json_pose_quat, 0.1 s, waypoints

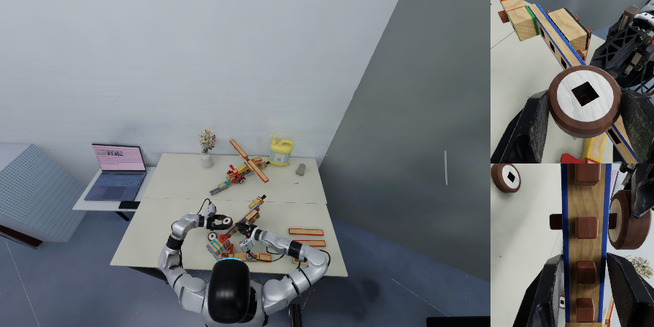R 282 3 197, 44 82 -37, 28 26 92, 31. L 294 57 220, 12 -94 -31, -91 -23 36, 52. Camera -57 -44 1066, 65 2 -76, 3 -100 -1
{"right": {"position": [0.282, 0.003, 0.197], "rotation": [0.102, 0.252, 0.787, 0.553], "gripper": 0.031}, "left": {"position": [0.294, 0.057, 0.220], "rotation": [0.465, 0.698, -0.411, 0.357], "gripper": 0.052}}

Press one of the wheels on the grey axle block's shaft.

{"right": {"position": [0.282, 0.002, 0.197], "rotation": [0.104, 0.252, 0.788, 0.551], "gripper": 0.000}, "left": {"position": [0.293, 0.056, 0.216], "rotation": [0.463, 0.698, -0.413, 0.358], "gripper": 0.010}}
